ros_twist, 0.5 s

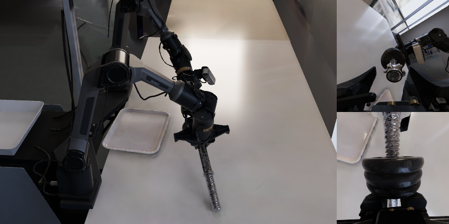R 340 -136 86, -2 45 -89, 97 22 9, 22. L 314 -21 148, 24 -90 -36, -40 -43 81, 85. Camera 327 -1155 841, -7 84 -53, 100 8 0

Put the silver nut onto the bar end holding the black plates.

right_twist: {linear: {x: 0.000, y: -0.001, z: 0.000}, angular: {x: 0.00, y: 0.00, z: 0.00}}
right_gripper: {position: 0.000}
left_twist: {linear: {x: 0.001, y: -0.001, z: -0.002}, angular: {x: 0.00, y: 0.20, z: 0.11}}
left_gripper: {position: 0.085}
